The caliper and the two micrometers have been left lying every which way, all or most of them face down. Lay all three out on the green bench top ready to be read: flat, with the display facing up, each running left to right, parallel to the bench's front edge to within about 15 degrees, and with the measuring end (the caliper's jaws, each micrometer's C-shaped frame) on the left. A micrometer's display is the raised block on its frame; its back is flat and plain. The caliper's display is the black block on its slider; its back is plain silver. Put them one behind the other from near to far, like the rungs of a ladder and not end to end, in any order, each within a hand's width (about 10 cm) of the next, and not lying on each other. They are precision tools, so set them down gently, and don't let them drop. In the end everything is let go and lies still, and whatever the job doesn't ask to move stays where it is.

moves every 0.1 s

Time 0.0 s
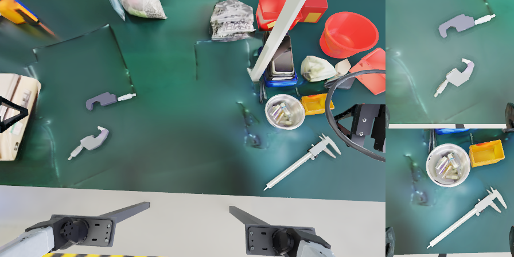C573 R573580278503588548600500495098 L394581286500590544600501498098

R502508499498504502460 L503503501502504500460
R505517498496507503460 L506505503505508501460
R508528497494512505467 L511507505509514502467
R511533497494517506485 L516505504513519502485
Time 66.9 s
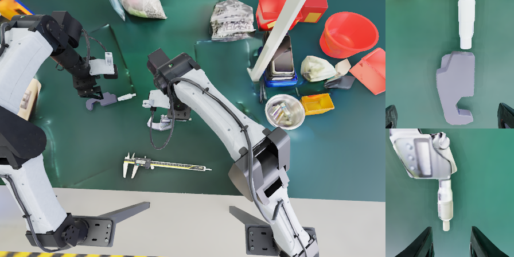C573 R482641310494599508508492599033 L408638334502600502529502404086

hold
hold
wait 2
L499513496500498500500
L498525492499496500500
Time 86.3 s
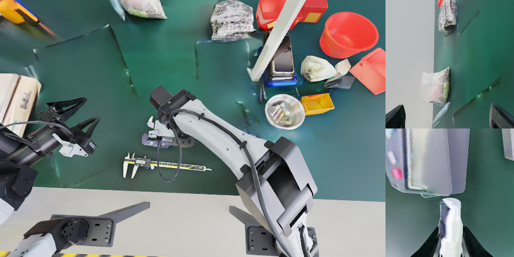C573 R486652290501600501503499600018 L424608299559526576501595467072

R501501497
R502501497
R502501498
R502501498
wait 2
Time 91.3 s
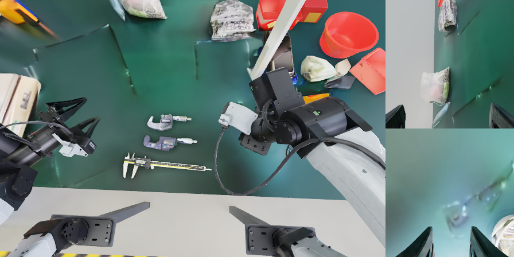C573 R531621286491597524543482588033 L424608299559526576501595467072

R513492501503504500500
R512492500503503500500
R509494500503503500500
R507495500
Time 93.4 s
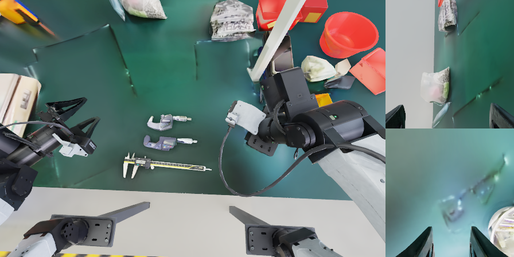C573 R534619286491596527546480586033 L424608299559526576501595468072

done
